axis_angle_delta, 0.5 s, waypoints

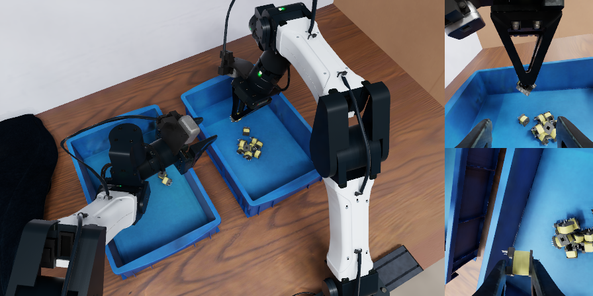R 419 -254 169, 8 44 -89, 26 -87 -41, 15. L 407 -163 177, 18 -98 -11, -97 -16 -19, 46. Camera -16 12 834, 47 -24 -85, -46 -89 0

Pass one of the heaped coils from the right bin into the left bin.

right position: -0.1 0.8 0.4; rotation: 0.78 0.34 -0.52 4.0; gripper: 0.9
left position: 0.8 -4.8 -2.3; rotation: 0.47 0.81 0.35 2.1
